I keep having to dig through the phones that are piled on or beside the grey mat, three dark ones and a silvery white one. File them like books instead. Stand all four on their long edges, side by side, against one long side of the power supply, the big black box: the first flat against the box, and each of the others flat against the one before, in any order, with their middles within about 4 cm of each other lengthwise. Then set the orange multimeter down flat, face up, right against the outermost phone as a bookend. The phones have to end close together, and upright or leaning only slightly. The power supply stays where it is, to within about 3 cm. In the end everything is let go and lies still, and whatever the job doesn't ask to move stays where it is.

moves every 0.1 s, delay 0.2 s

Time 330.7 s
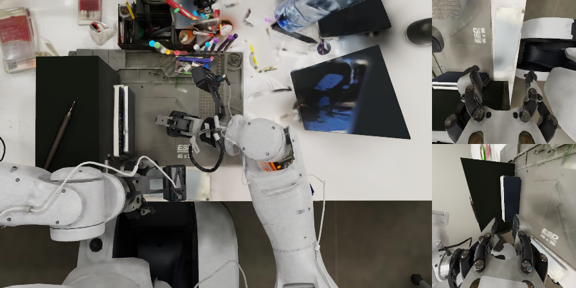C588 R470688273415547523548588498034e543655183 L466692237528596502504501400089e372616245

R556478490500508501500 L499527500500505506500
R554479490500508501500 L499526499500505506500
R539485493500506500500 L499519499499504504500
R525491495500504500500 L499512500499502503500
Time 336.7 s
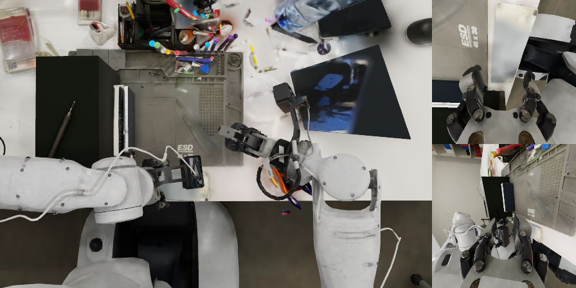C588 R504674266419544539543590489034e554645164 L470707236517599498510496401082e385624242

L499519499502506502500
L499516498
L499511497
L499508497e504499500
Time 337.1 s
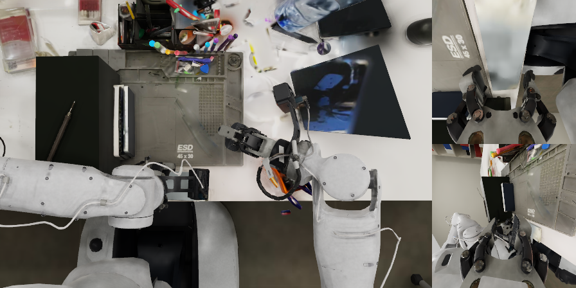C588 R504674266419544539543590489034e554645164 L470715236511599500495501400082e391625242

L500505497e503498501
L499503499
L499501500500500500470
L500501500500500500470
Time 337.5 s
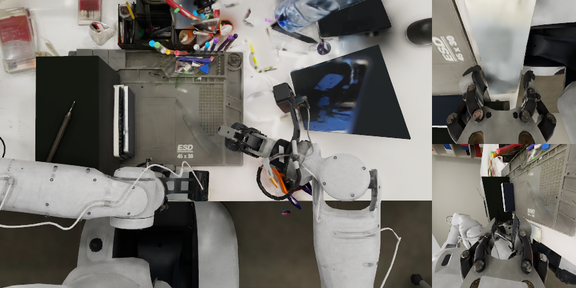C588 R504674266419544539543590489034e554645164 L470718235511599500495501400082e392625242

L500501500500500500480
L499501500500500500482
L499501500500500500482
L500501500500500500482
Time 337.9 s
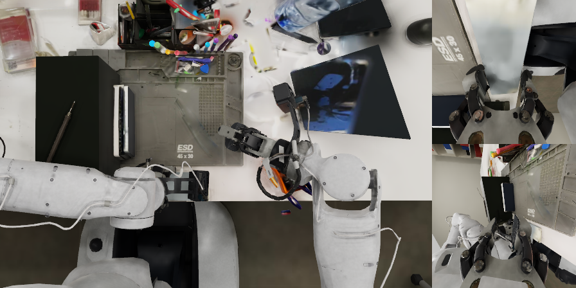C588 R504674266419544539543590489034e554645164 L470718235511599500495501400071e392625242

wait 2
L499498500
L499495500
L500491500
L501488500
L502490501
L501494501
L501497501
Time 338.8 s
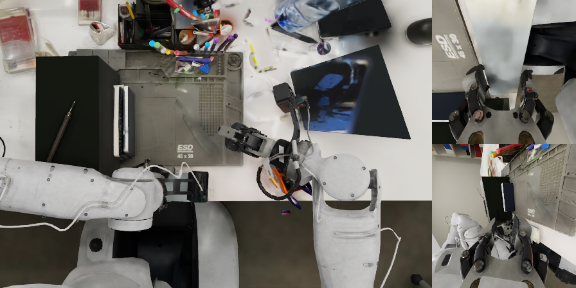C588 R504674266419544539543590489034e554645164 L470715234511599500495501400071e391624242

L501498501
hold
hold
hold
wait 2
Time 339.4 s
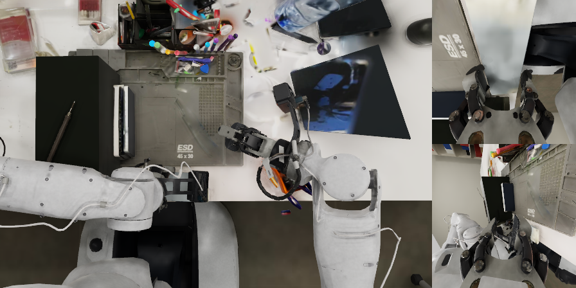C588 R504674266419544539543590489034e554645164 L470714235511599500495501400071e391623243

hold
L501495501498495499490
L502490503497490498490
L505479509495480496490
L508471512492473494490
L511469520490468492490
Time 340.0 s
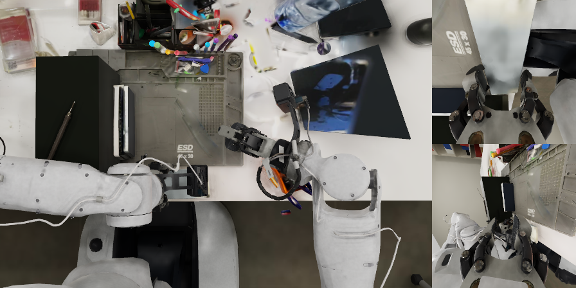C588 R504674266419544539543590489034e554645164 L471711236513599498506498400071e389623243

L511470523490467491490
L511473528490466492490
L512475530490466492490
L512478533490466492490
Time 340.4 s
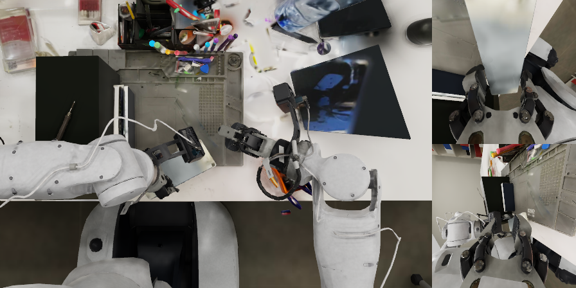C588 R504674266419544539543590489034e554645164 L474699244525597493548482414071e383625241

L511481534490466492490
L511484533491467492490
L511486532491469492490
L508491522493479494490
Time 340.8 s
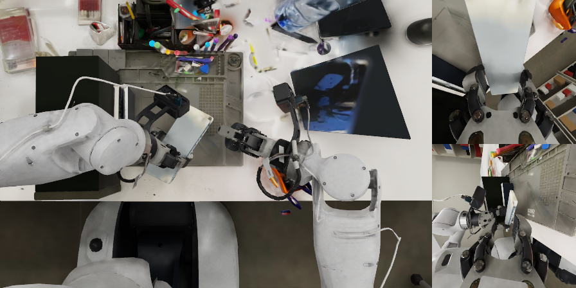C588 R504674266419544539543590489034e554645164 L479690257538592496579465450071e381629239

L505495513496488497490
L503498504498495499490
L502499501e502505496
Le502505496
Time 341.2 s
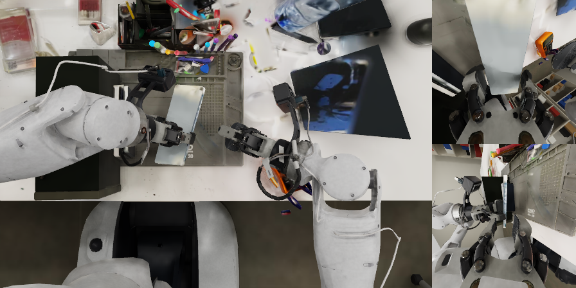C588 R504674266419544539543590489034e554645164 L481687265544590499587457475071e381632236

L501501498
L501501499
hold
hold
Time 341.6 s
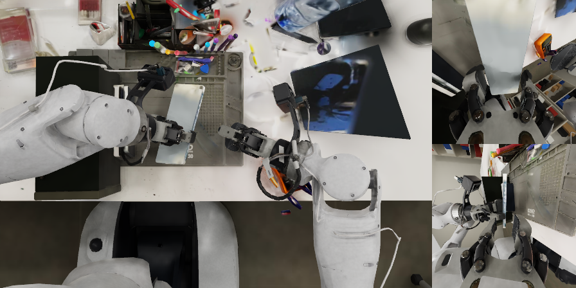C588 R504674266419544539543590489034e554645164 L482686265544590499587457476071e382633235

R494502503
R489505506
R476511512
R467516517500499500500
R465516516
R470513514
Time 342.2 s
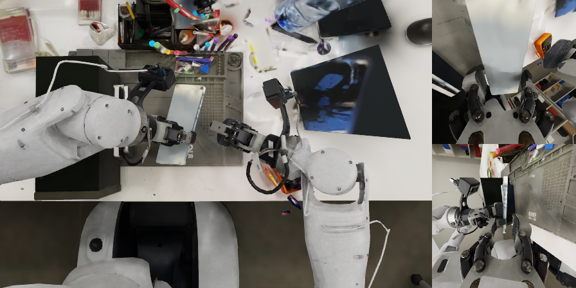C588 R500676269419544539544589490034e553647166 L482687265545590499587457476071e382633235

R480509509
R487506505
R494503503499500500466
R497502501499499500466 Le501505496
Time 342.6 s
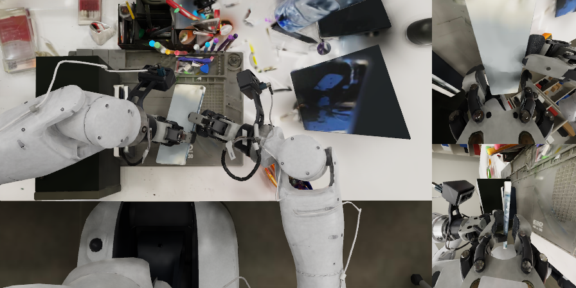C588 R488681274418544538544590491034e549651173 L482687265545590499587457476071e382634235

R499501501500500500478 Le501505496
R498499500500500501491
R499499500500500501491 L498497499500500500515
R499499500500500500491 L496494499500500500515
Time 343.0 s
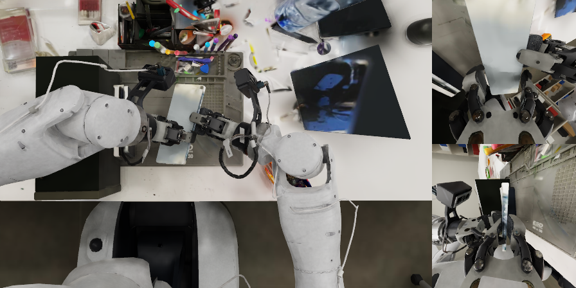C588 R487682274419544537544589490010e548652174 L482686265545589499587457476071e382634234

R497501501500499500491 L492480494501500500513
R496503501 L487468491
R489513502500496499491 L482454486506505499500
R482522502500493498491 L477448483509508498500
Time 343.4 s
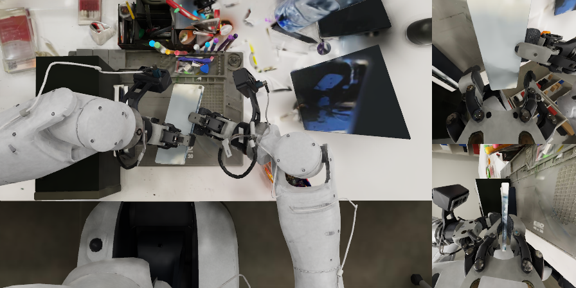C588 R487682274418544537544589490010e548652175 L480682263544590499587457476085e379633235

R475528503500491498491 L467449486512510498500
R473530505500490497491 L459453491514511497500
R472531505499490497491 L449462498515512497500
R472530505500490498491 L443470502515512498500
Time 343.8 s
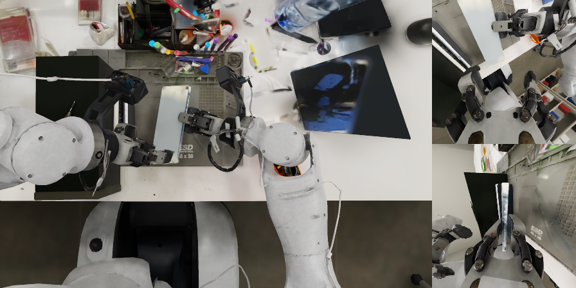C588 R479691275416546529547588495010e545654181 L469663256547588504582458461085e366626236

R475527504500492498491 L438481508515511498500
R478524503499494498491 L436488509514510498500
R482517502500496499491 L435495511513509498500e443475447
R486513501 L437499512513509499500e450470445
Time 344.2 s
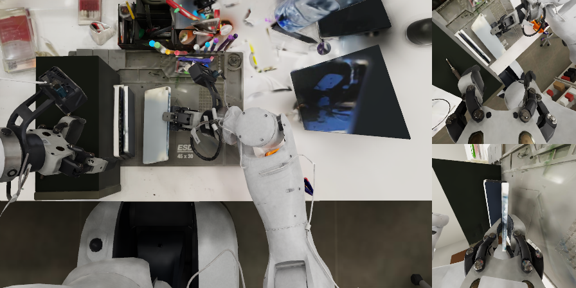C588 R469703277415549518550586501010e539656191 L447652258553584512571464439085e343618226

R492508501 L451503510510506500500
R495506500 L466504506507504501500
R497501501500500500514 L483503503503502501500
R497499500499500500510 L492502502
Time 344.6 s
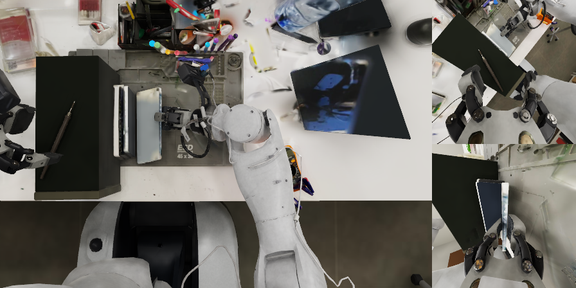C588 R464707277415550516551586503010e535657194 L427651262558579518561472426085e326609209

R495493501500500500508 L497501502
R491489500 L497501502
R486486499 L497501502
R483486498 L498501501
